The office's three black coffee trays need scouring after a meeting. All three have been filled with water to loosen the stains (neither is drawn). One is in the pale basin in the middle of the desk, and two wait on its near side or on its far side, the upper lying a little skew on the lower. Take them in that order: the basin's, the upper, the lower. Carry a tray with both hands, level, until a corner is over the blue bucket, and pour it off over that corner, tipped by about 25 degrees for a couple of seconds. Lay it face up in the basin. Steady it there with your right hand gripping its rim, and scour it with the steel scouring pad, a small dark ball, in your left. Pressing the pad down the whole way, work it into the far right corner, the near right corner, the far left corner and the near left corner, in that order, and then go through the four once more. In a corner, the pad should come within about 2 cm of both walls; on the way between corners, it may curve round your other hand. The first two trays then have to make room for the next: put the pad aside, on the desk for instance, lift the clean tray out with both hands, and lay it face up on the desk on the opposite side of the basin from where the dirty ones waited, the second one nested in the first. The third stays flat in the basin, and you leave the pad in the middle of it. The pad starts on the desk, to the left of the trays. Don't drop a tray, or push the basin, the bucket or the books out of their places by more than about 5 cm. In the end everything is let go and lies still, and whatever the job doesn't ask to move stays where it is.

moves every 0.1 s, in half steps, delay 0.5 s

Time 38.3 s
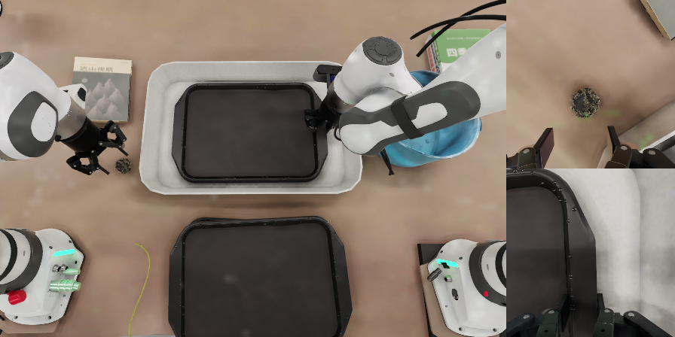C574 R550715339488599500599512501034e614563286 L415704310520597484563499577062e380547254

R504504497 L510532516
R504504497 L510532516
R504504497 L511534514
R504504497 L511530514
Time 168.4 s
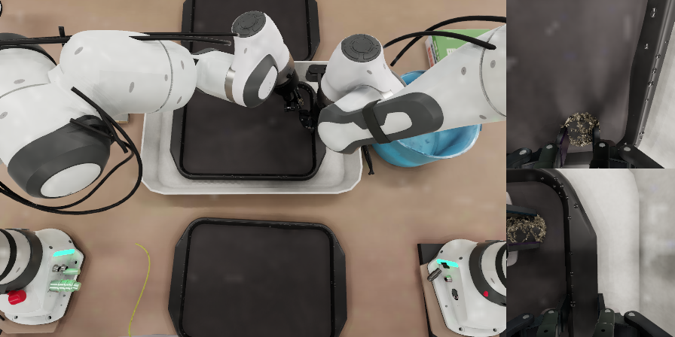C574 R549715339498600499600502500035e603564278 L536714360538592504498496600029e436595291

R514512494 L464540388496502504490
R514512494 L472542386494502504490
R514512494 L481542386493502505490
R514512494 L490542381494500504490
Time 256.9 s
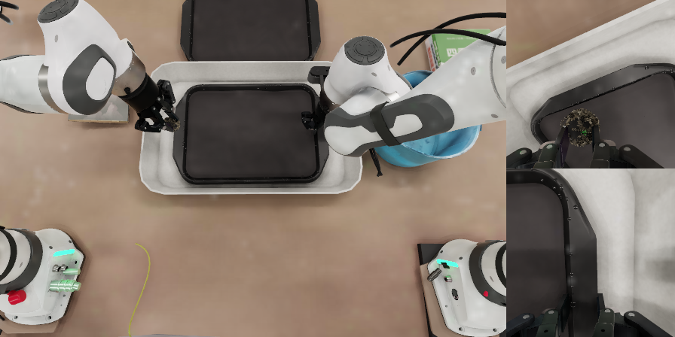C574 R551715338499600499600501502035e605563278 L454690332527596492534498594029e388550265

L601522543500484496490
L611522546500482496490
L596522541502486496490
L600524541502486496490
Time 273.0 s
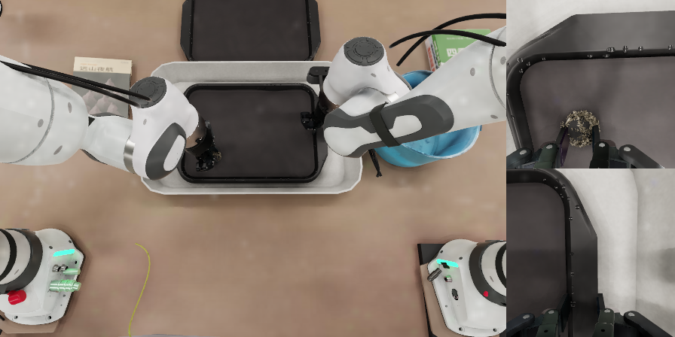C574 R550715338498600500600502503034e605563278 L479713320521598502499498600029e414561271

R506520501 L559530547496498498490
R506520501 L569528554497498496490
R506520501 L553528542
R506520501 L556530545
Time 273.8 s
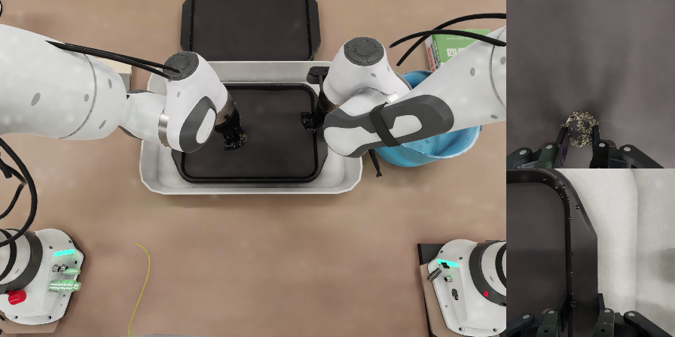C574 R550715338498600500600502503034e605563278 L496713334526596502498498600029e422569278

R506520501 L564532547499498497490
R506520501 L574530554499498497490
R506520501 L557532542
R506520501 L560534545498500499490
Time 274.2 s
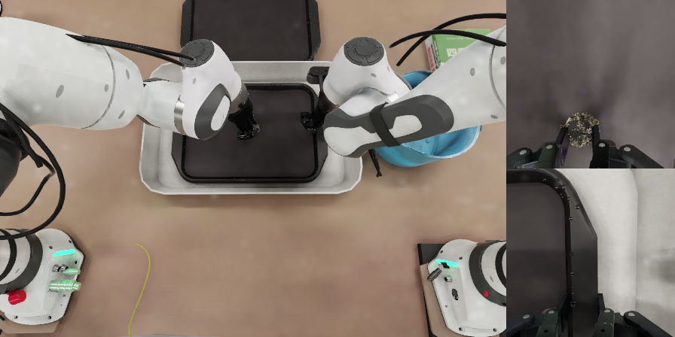C574 R550715338498600500600502503034e605563278 L504713340528596502498498600029e425573281

R506520501 L565534548497500496490
R506520501 L575532555
R506520501 L557534544
R506520501 L562534546499498497490
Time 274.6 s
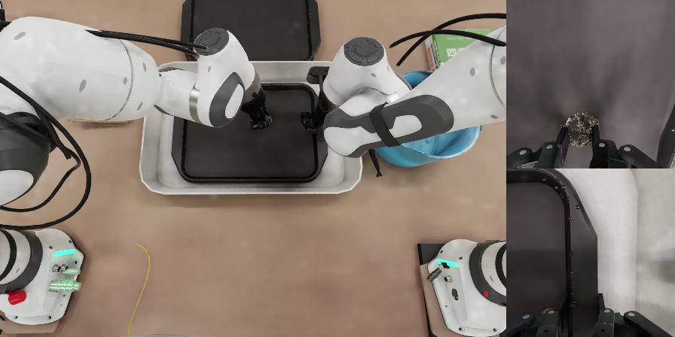C574 R550715338498600500600502503034e605563278 L513713347531595503498498600029e428578284

R506520501 L567534549497498496490
R506520501 L565534545
R506520501 L561536544499500497490
R506520501 L558536540
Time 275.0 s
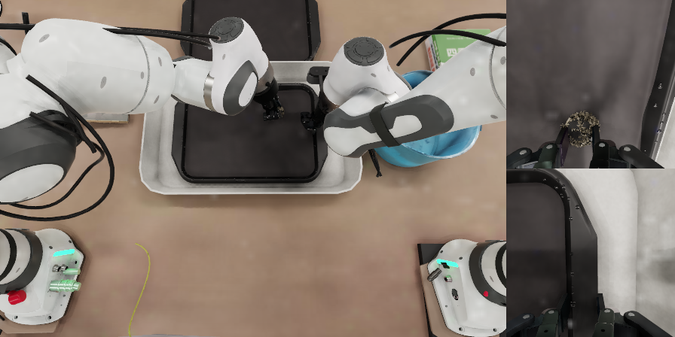C574 R550715338498600500600502503034e605563278 L522713355534594502498498600029e432585288

R506520501 L552536535
R506520501 L548536530
R506520501 L543536526
R506520501 L538534523
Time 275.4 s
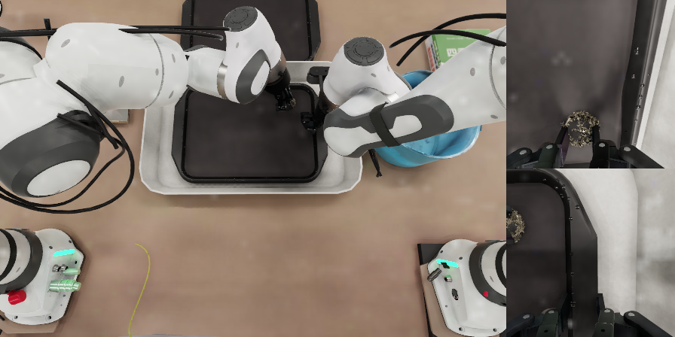C574 R550715338498600500600502503034e605563278 L531713361536593502498499600029e435593291

R506520501 L512534495
R506520501 L485534472
R504520500 L461536447
R504520500 L446534424
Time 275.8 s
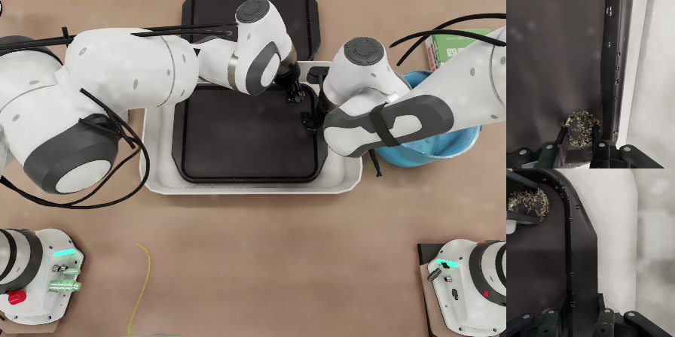C574 R550715338498600500600502503034e605563278 L537713367537593502498498600029e437600293

R504520500 L430532398
R504520500 L433532405
R504520500 L434534389495502506490
R504520500 L438534382495502506490
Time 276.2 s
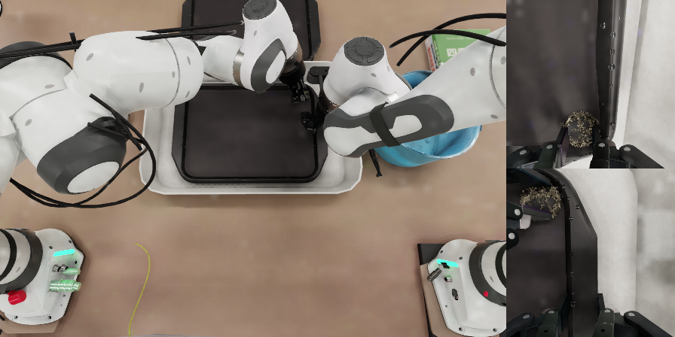C574 R550715338498600500600502503034e605563278 L540714367537593502498499600029e438602294

R504520500 L441534371496502507490
R504520500 L447534387497500505490
R504520500 L454534381497500505490
R504520500 L460536378
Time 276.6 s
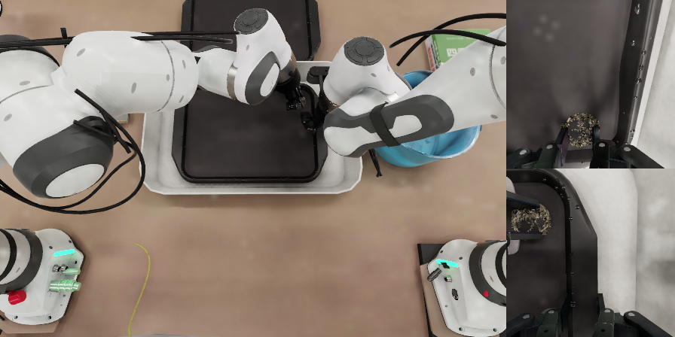C574 R550715338498600500600502503034e605563278 L537714361538592504497497600029e436596291

R504520500 L466536371
R504520500 L468536388
R504520500 L477536388
R504520500 L484536387
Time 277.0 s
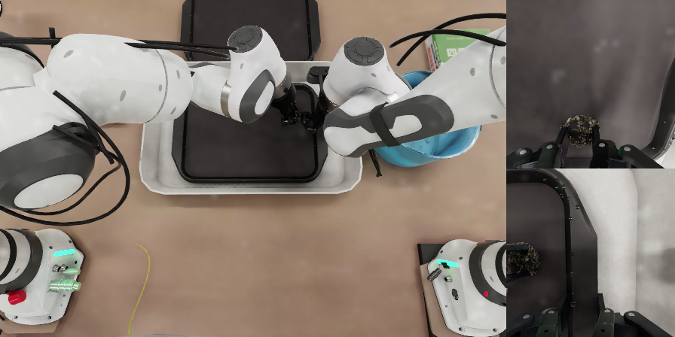C574 R550715338498600500600502503034e605563278 L534714349538593503498498600029e435589286

R504520500 L494536381
R504520500 L492536398
R504520500 L502536401496498503490
R504520500 L507538410
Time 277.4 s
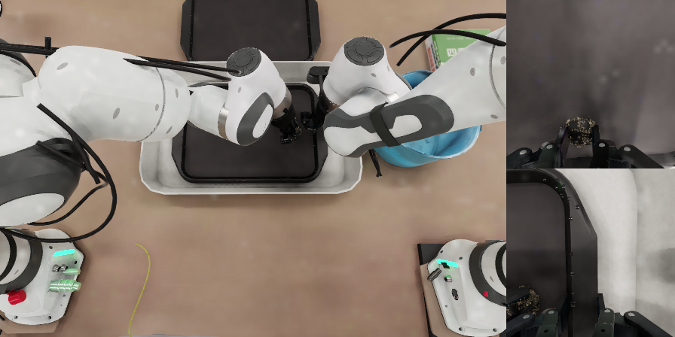C574 R550715338498600500600502503034e605563278 L534714337538593503499498600029e435584281

R504520500 L509536419
R504520500 L510538427
R504520500 L507538436
R504520500 L501538453
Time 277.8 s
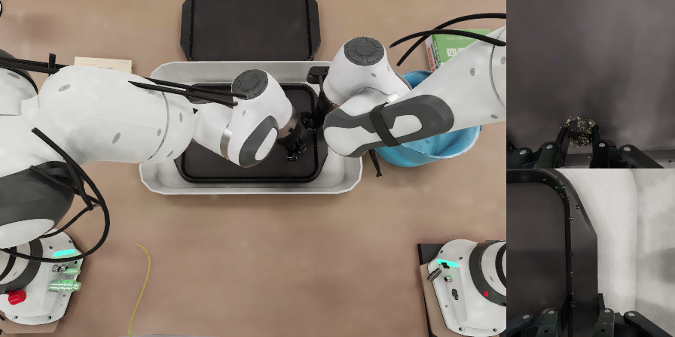C574 R550715338498600500600502503034e605563278 L537714325538593502499498600029e437583276

R504520500 L500538464
R504520500 L501538471
R504520500 L502536474
R504520500 L501536476
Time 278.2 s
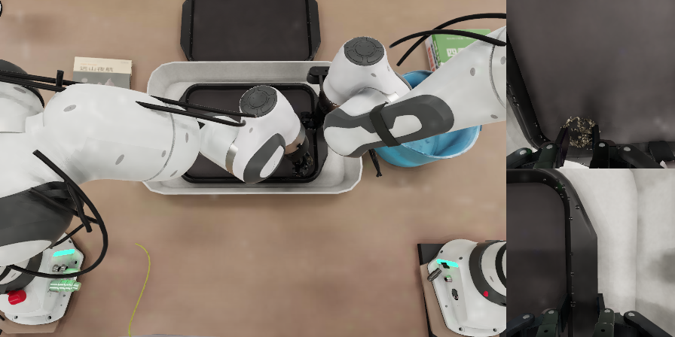C574 R550715338498600500600502503034e605563278 L541714315538593501500499600029e438583272

R504520500 L503536475
R504520500 L508536470
R504520500 L512536468
R504520500 L514536462
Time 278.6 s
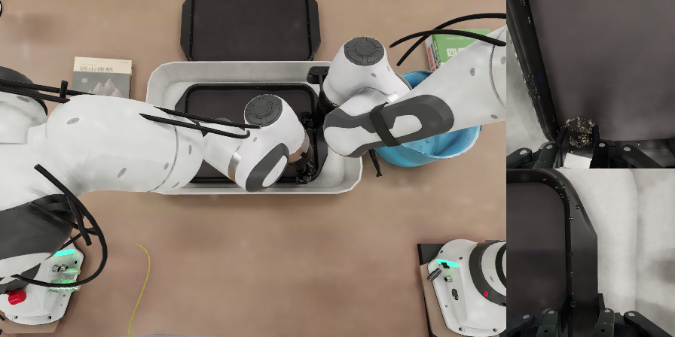C574 R550715338498600500600502503034e605563278 L543714311538593500500500600029e439583270

R504520500 L514536462
R504520500 L511538463
R504520500 L510538462
R504520500 L510538462
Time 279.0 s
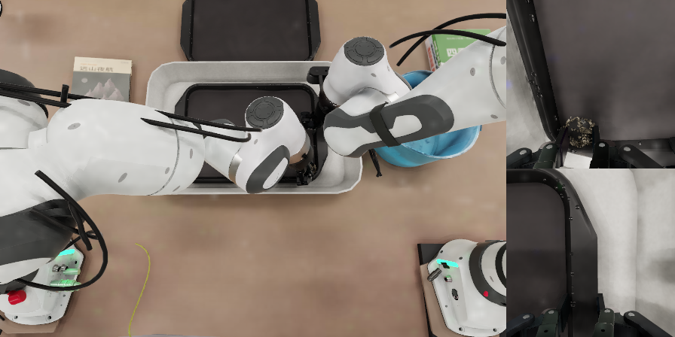C574 R550715338498600500600502503034e605563278 L543714310537593501499499600029e439583269

R504520500 L507538463
R504520500 L507538463
R504520500 L507538463
R504520500 L507538463
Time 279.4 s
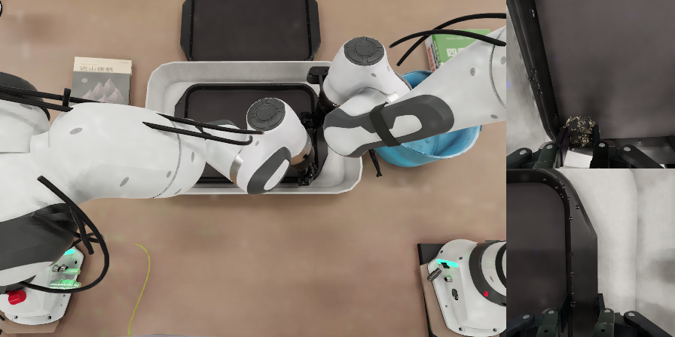C574 R550715338498600500600502503034e605563278 L543714310537593502498499600029e439583269

R504520500 L486538478
R504520500 L466536492500498504490
R504520500 L442536509499498506490
R504520500 L418536526500498509490
R504518500 L401534538499500511490
R504520500 L385534543501500512490
R504520500 L376534543498500513490
R504520500 L373534540497502514490
R504520500 L395534519496502512490
R504520500 L396534516496502512490
R504520500 L394532517496502513490
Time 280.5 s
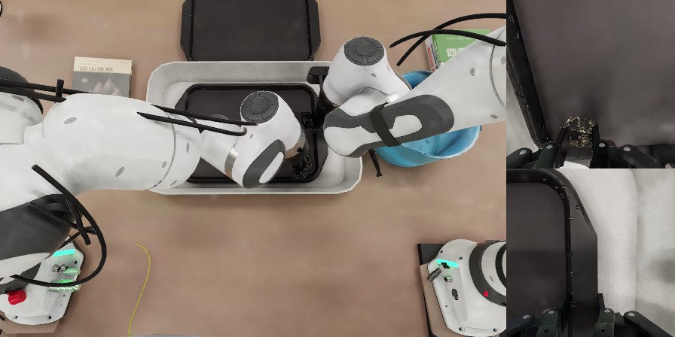C574 R550715338498600500600502503034e605563278 L540714314537593502497499600029e438582270

R504520500 L386532522496502513490
R504520500 L400530513496502512490
R504520500 L395530519496502513490
R504520500 L391530522496502513490
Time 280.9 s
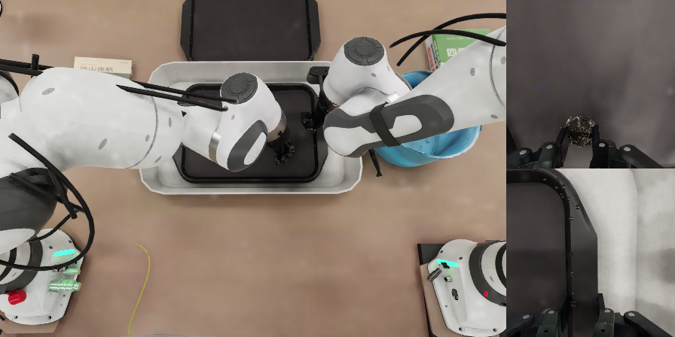C574 R550715338498600500600502503034e605563278 L527714325533594504496497600029e434578274

R504520500 L384530527496504513490
R504520500 L402530518496504512490
R504520500 L399528519496504513490
R504520500 L396528520496502513490
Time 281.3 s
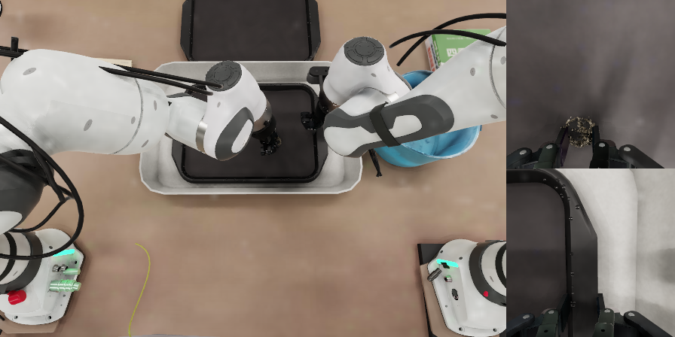C574 R550715338498600500600502503034e605563278 L518714331531595504496497600029e430576277

R504520500 L388528527497502514490
R504520500 L404528517496504512490
R504520500 L402528518496504512490
R504520500 L398526521496504513490
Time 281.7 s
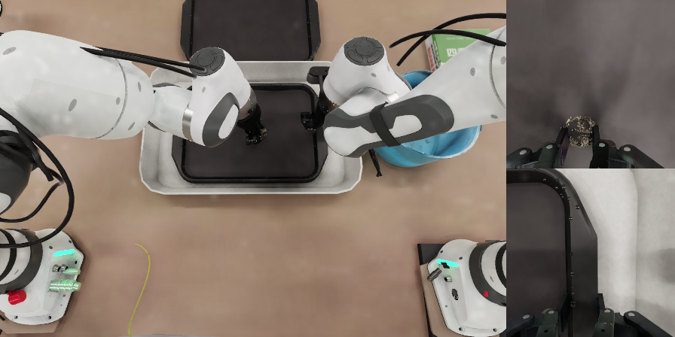C574 R550715338498600500600502503034e605563278 L508714338528596504496498600029e427574279

R504520500 L391526526496504513490
R504520500 L407526516496504512490
R504520500 L404526517496504512490
R504520500 L403526519496504512490
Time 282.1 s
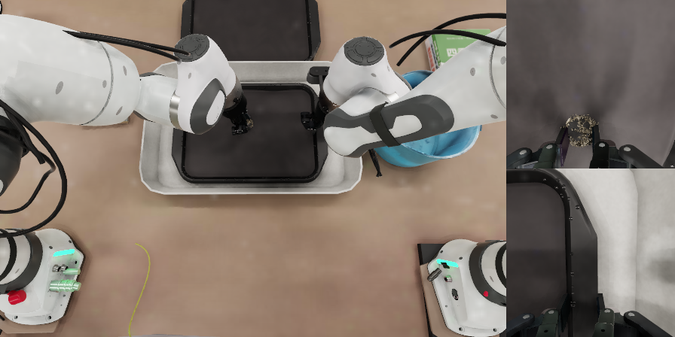C574 R550715338498600500600502503034e605563278 L498714344526597504495498600029e424572281

R504520500 L395524526496502513490
R504520500 L412524515496502512490
R504520500 L409524517496502512490
R504520500 L406524518496504512490
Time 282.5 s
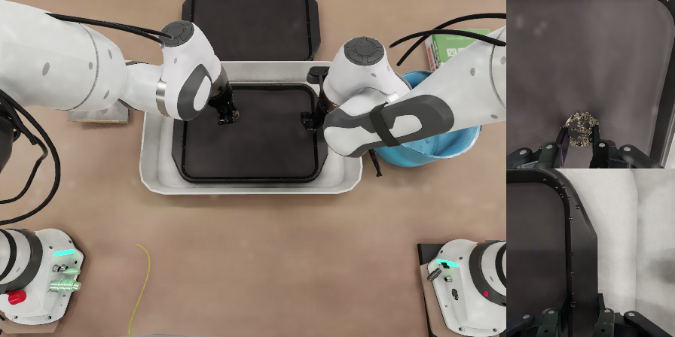C574 R550715338498600500600502503034e605563278 L489714350523597503496498600029e422571283

R504520500 L409524517496504512490
R504520500 L411522518497504510490
R504520500 L417522515496504509490
R504520500 L427522508496504507490
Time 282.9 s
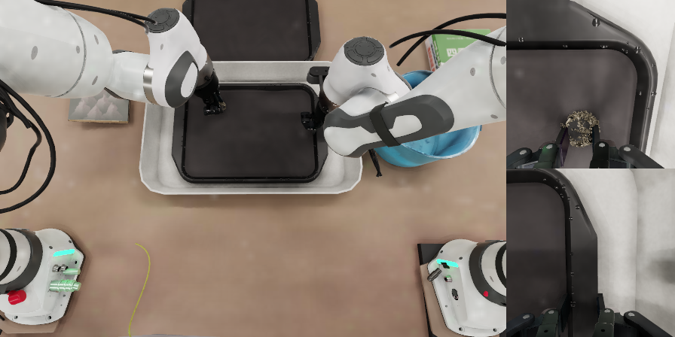C574 R550715338498600500600502503034e605563278 L478714358519598503495498600029e419571286

R504520500 L436522504496504507490
R504520500 L442522500497504505490
R504520500 L442522505497502505490
R504520500 L448522479
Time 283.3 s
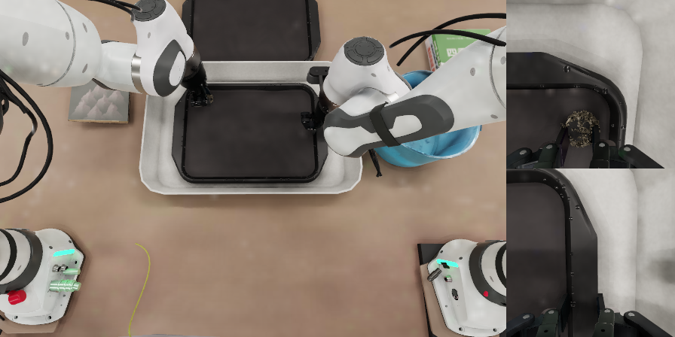C574 R550715338498600500600502503034e605563278 L470714363517599503495497600029e417570288

R504520500 L456522454
R504520500 L462522423
R504520500 L467522395
R504520500 L469522373
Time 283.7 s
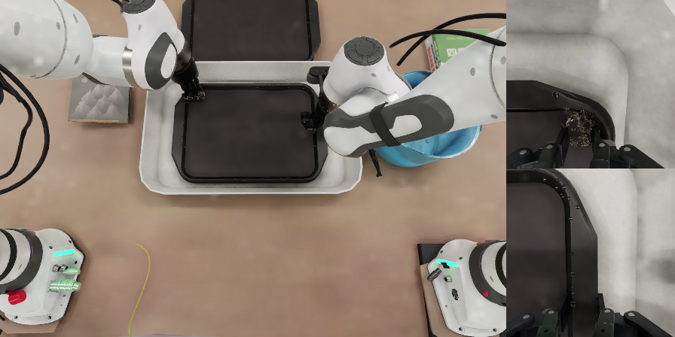C574 R550715338498600500600502503034e605563278 L463714366515599502496499600029e415570289

R504520500 L471522361
R504520500 L471522356
R506520501 L471522356
R504520500 L471522383
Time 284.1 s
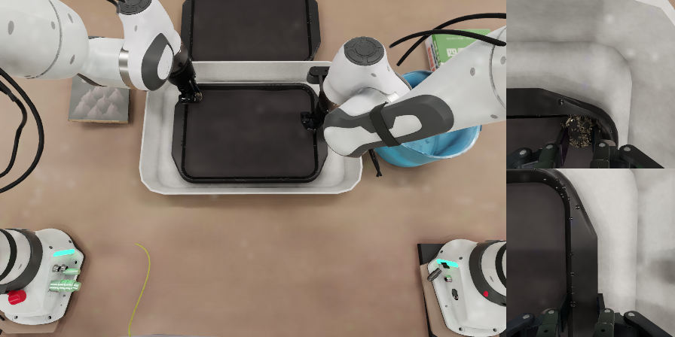C574 R550715338498600500600502504034e605563278 L461714364515599502496499600029e414569288

R504520500 L472522386
R506520501 L472522386
R504520500 L474522376
R504520500 L473522393
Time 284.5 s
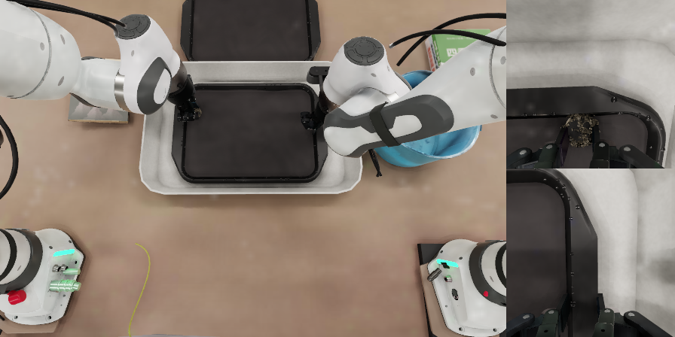C574 R550715338498600500600502504034e605563278 L462714350515599502498498600029e412564282

R504520500 L473520388
R504520500 L471520387
R504520500 L472520386
R504520500 L471520405
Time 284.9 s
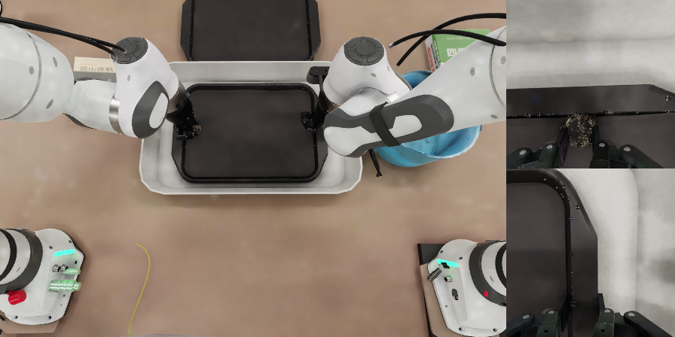C574 R550715338498600500600502504034e605563278 L462714339515599502498498600029e411562278

R504520500 L471520414
R504520500 L471520423
R504520500 L472520430
R504520500 L473518433
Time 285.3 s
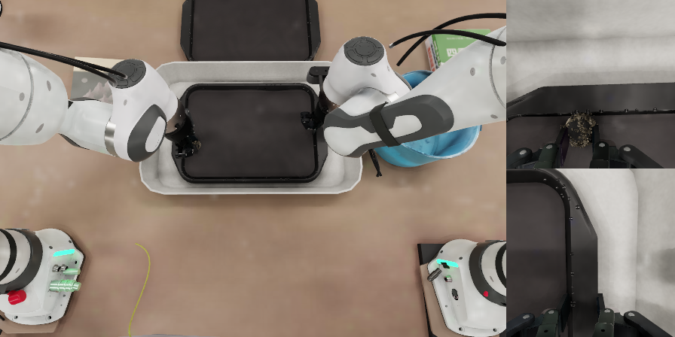C574 R550715338498600500600502504034e605563278 L463714325515599502498499600029e410559273

R506520501 L472518439
R504520500 L472518444
R504520500 L472518453
R504520500 L473518455
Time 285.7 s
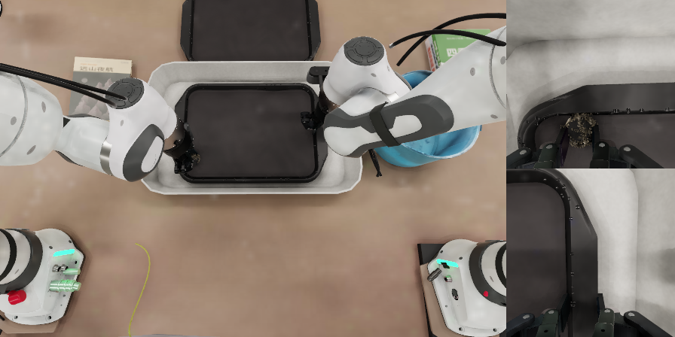C574 R550715338498600500600502504034e605563278 L463714316515599501498499600029e409557269

R506520501 L472518457
R504520500 L473518455
R504520500 L473518455
R504520500 L474518458
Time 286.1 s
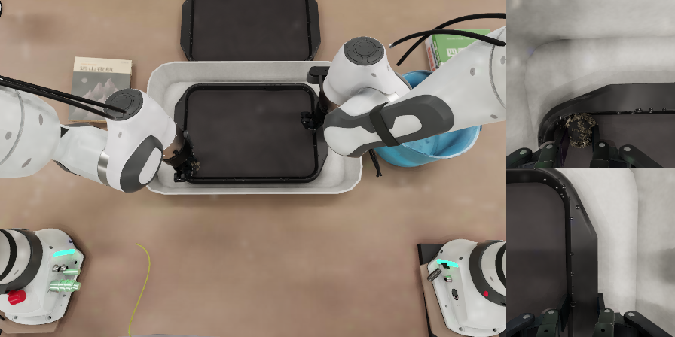C574 R550715338498600500600502504034e605563278 L463714311515599501498499600029e408557268

R506520501 L474518458
R506520501 L474518458
R504520500 L473518460
R506520501 L473518460
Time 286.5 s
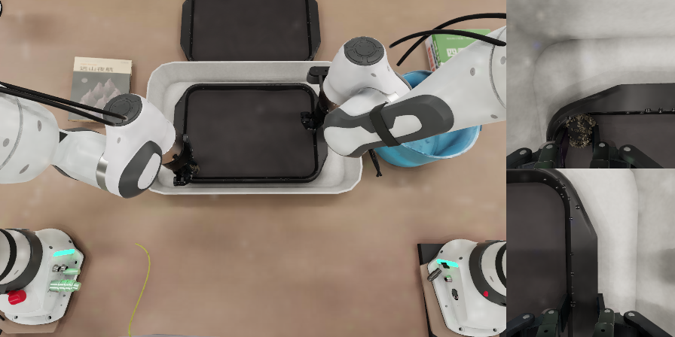C574 R550715338498600500600502504034e605563278 L463714309515599501498499600029e408556267

R506520501 L473518460
R506520501 L473518460
R506520501 L473518460
R504516500 L484502474
R504514500 L495486488
R504512500 L514474507
R503510499 L534464526497498501490
R503510499 L545460536
R503508499 L559470543498496495490
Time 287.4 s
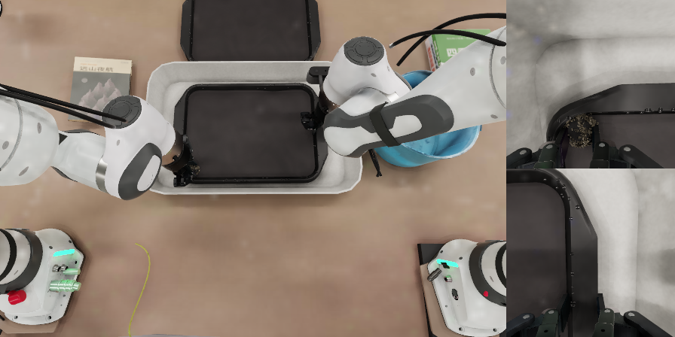C574 R550715338498600500600502504034e605563278 L463714309515599502497498600029e408556266

R502506501 L567484544499498493490
R502506501 L575496546499498493490
R502504501 L558508536
L561514539497498496490
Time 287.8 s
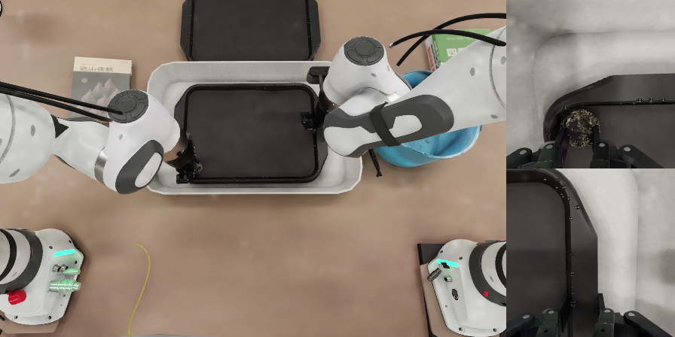C574 R550715338498600500600502504034e605563278 L466711311514599502497498600029e408556265

R500502500 L569518541498500495490
R500500500 L581516549496500494490
L566516537496500494490
L570516539496500494490
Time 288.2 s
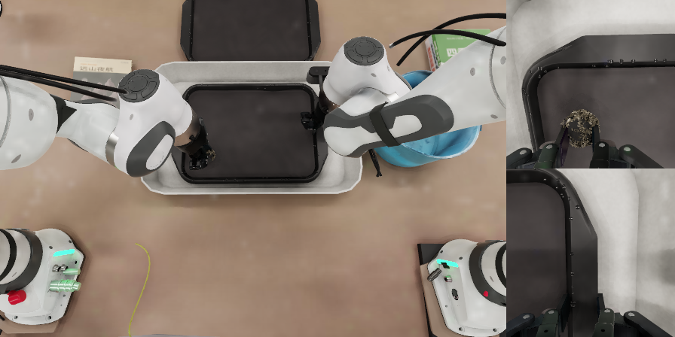C574 R550715338498600500600502504034e605563278 L475706318518598503496498600029e408556266

L570516539496500494490
L574516539497500492490
L556516528498500495490
L551520523498502495490
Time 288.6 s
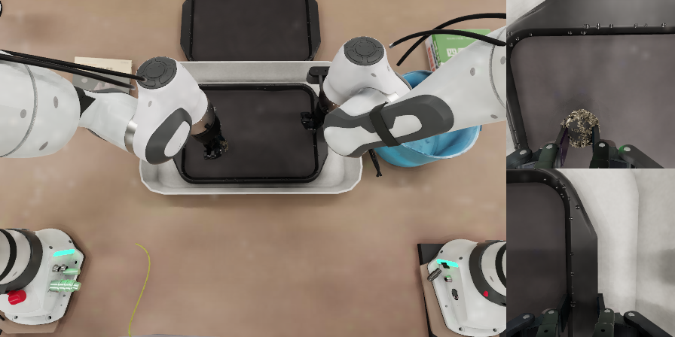C574 R550715338498600500600502504034e605563278 L484706325520598503496498600029e413559269

L545520518
L545518518496502496490
L538516514496500496490
L530522511496500496490
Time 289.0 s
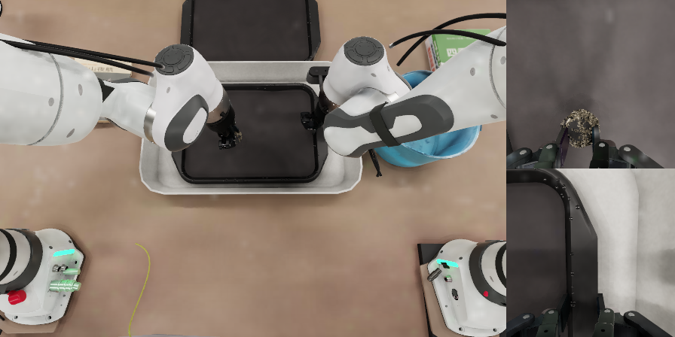C574 R550715338498600500600502504034e605563278 L493705331523597504495497600029e417563272

L526526506
L523530503
L519526498
L515528496
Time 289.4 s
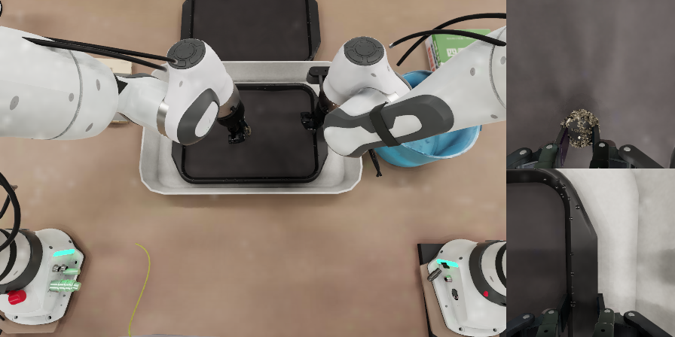C574 R550715338498600500600502504034e605563278 L498706335524597504496497600029e420566274

L513528495
L513530495
L511526496
L511522496
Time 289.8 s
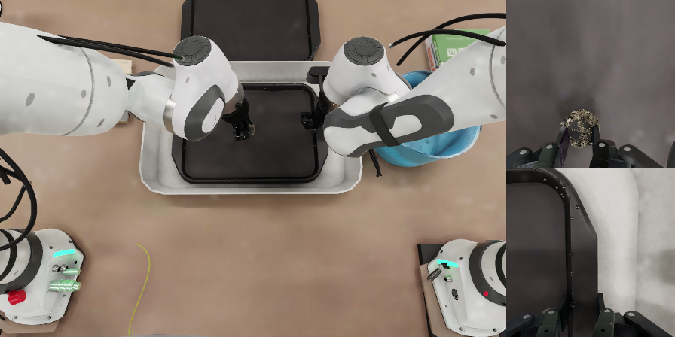C574 R550715338498600500600502504034e605563278 L501707337525597504495497600029e422568276

L509518495
R500500500498504499531 L509514495499502497536
R500500500498504499531 L509512495500502496536
R500500500498504499531 L509512495500500496536
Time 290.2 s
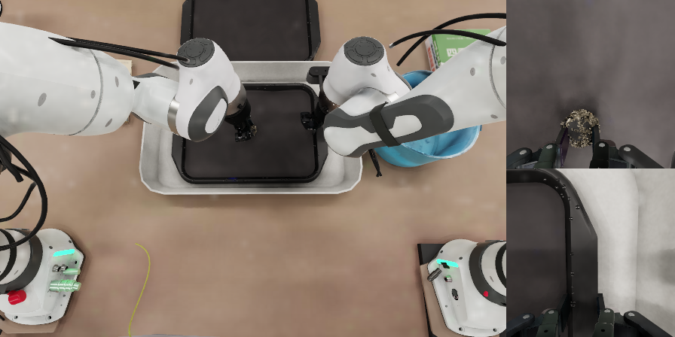C574 R550715338498600500600502504034e605563278 L501709337525597503495498600029e423569277

R495496506502504501522 L507512499499500497528
R490492511504504502513 L504510502501500498519
R490492511504504502500 L503506504501500498510
R490492511504504502500 L503502504
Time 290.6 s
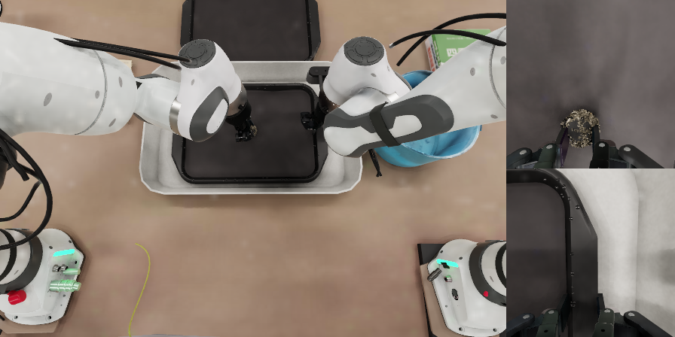C574 R551715337499600499600501504038e605563278 L502711337525597503496498600033e424570277

R491492509
R494494508
R496496504
hold
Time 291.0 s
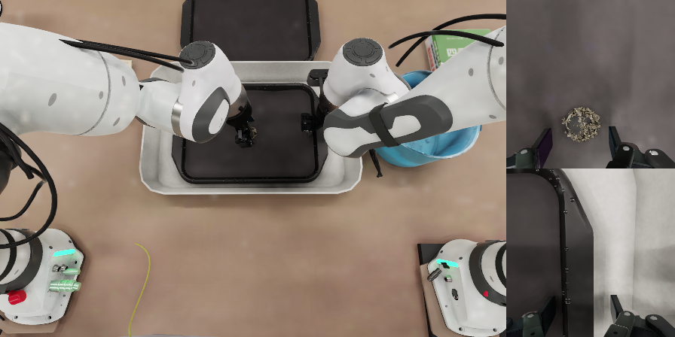C574 R552716336500600498600500504065e605563279 L503712336526596501496500600065e424571278

hold
hold
hold
hold
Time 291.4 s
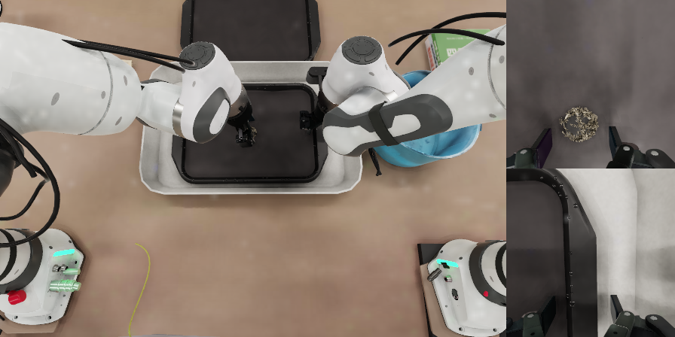C574 R551715338499600499600501503065e605563279 L503712337527596502496499600065e425571278

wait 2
R501480498 L498478499
R501458498 L498456499
R504426497 L498424499
R506402492 L495396497
R518378487 L476378490
R528364485 L459368484497500505500
R545366482 L426374479496498507500
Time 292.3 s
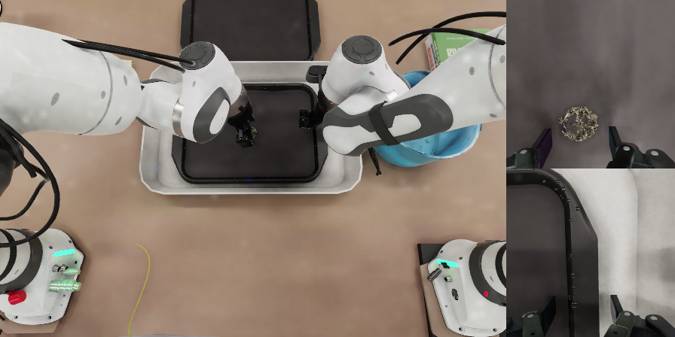C574 R550714338499600500600501503065e605562278 L503712337527596502496499600065e424571278

R559374480 L399386474496498507500
R557406479 L393412472496498509500
R551438478 L399436470494498508500
R541464480 L415456469495498506500
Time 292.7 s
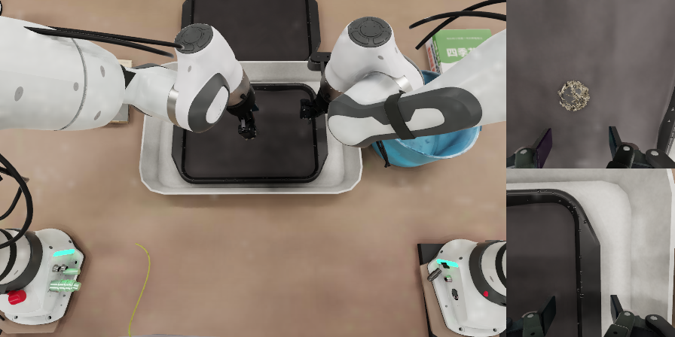C574 R549701340498600501600502503065e611558273 L506699340530595504496497600065e419566275

R531482482 L432470471495500506500
R525490486 L446482473496500507500
R521492488 L453484477496500507500
R521492490 L456486480496500507500
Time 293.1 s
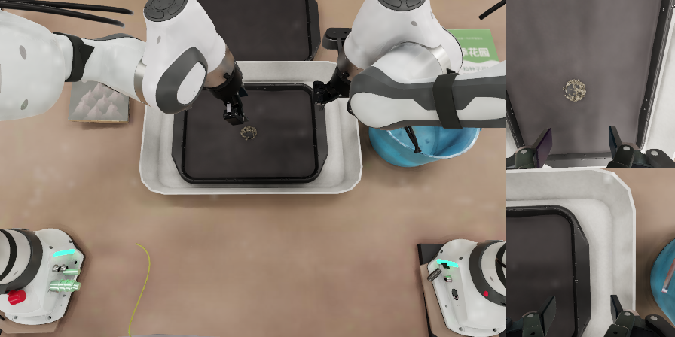C574 R554683340498600502600502502065e622552264 L497683340529595504496497600065e408557270

R521490490 L458486481496500507500
R521490490 L457484483496500507500
R521488488 L459484484495498506500
R521488488 L459484484495498506500
